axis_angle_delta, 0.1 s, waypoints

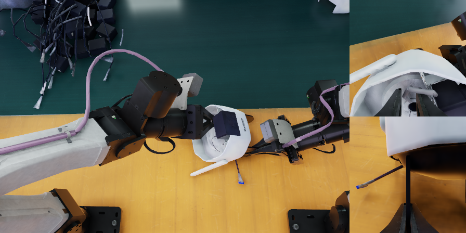R 162 -124 41, -16 88 -44, 98 18 0, 3. L 212 -21 108, 26 -72 -65, -29 -70 66, 14. Camera -12 -15 690, 37 11 -92, 2 -99 -11

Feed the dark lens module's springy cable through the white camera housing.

right position: 0.0 -0.1 0.0; rotation: 0.59 -0.51 -0.63 0.7; gripper: 0.0
left position: -0.4 -0.1 -1.1; rotation: -0.07 1.00 -0.01 4.8; gripper: 0.0
